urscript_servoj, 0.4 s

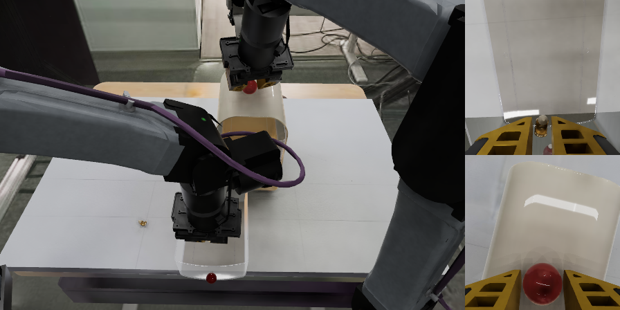R joints 31 99 99 -67 8 17, 353 -86 230, 41 8 -91, 21 -98 1, 27. L joints -66 103 70 -55 -7 -64, 149 -22 66, 13 1 -99, -4 -100 -1, 9. Camera -127 -63 559, 68 1 -73, 2 -100 0
servoj([0.5400, 1.7231, 1.7306, -1.1731, 0.1379, 0.2921]) # right
rq_move(182) # right
servoj([-1.1574, 1.7925, 1.2259, -0.9613, -0.1196, -1.1098]) # left
rq_move(229) # left

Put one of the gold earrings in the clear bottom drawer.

servoj([0.5446, 1.7241, 1.7216, -1.1688, 0.1407, 0.3022]) # right
rq_move(255) # right
servoj([-1.1583, 1.8901, 1.1591, -0.7894, -0.1350, -1.1455]) # left
rq_move(255) # left
